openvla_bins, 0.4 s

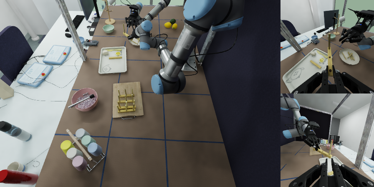R -112 -644 1359, -33 86 -39, -94 -32 8, 17. L -84 -499 1278, -43 -9 90, 80 -50 34, 18. Camera 1015, -1 -57 -82

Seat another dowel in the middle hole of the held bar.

135 120 170 197 92 100 48 128 128 128 128 128 128 1
